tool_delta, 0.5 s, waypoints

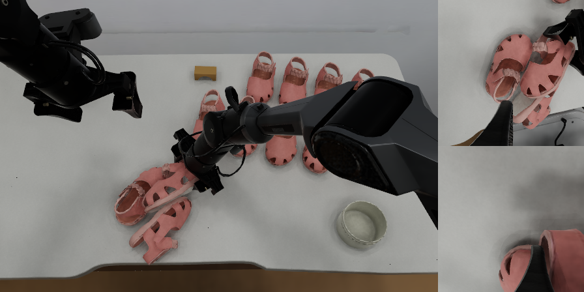R -65 664 334, -35 93 10, 57 29 -77, 59. L -169 411 310, 23 95 19, 97 -22 -8, 94. Camera 712, 0 86 52, 100 0 0

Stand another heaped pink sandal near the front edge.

R486482439498500499460 L500500500500500500501
